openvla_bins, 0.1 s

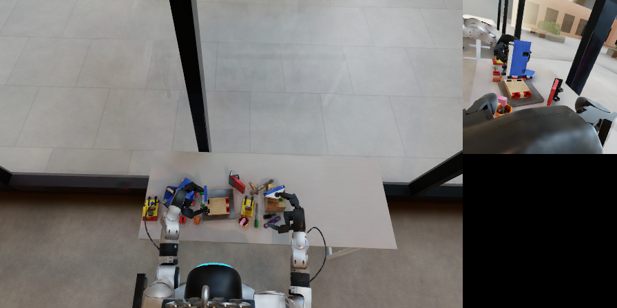R 156 192 989, -90 -34 28, 41 -89 21, 100, tips -25 25 128, -31 139 123, -51 43 53. L -109 174 1043, 95 8 31, -8 -89 45, 66, tips 22 40 128, 21 113 127, 47 33 51. Camera 1110, 2 -45 -89

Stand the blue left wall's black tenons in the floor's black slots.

128 128 128 128 128 128 255 128 128 128 128 128 128 128 128 128 128 127 128 128 128 128 59 128 128 128 128 128 128 128 128 128
